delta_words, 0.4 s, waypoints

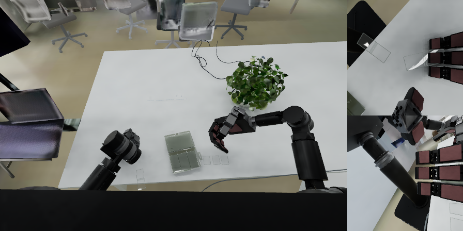R 175 675 326, -99 -13 -5, -11 96 -25, 30, tips -24 93 159, -36 120 149, -40 142 127, -37 163 103. L -259 885 381, 38 60 70, 69 -69 22, 62, tips -25 -97 158, -20 -159 171, -25 -179 145, -26 -201 120. Base. Camera 933, -2 82 57, 100 2 0

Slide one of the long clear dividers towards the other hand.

R right 1 away 1 tipaway 0 close 1i500500500m500500500r500499499 L left 15 near 15 cw 5 open 1t500500500 B500500499
